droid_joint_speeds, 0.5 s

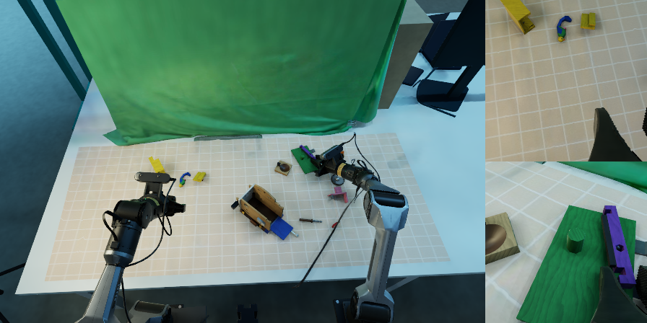R joints -11 138 -86 -82 -42 52, 567 -259 19, 69 54 -48, 61 -80 -3, 22. L joints -12 61 -62 0 60 0, 277 258 252, 54 -7 -84, -14 -99 0, 31. Camera -112 33 1027, 56 0 -83, -2 -100 -2

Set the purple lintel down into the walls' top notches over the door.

[0.00, 0.00, 0.00, 0.00, 0.00, 0.00, 0.81, 0.00, 0.00, 0.00, 0.00, 0.00, 0.00, 0.68]
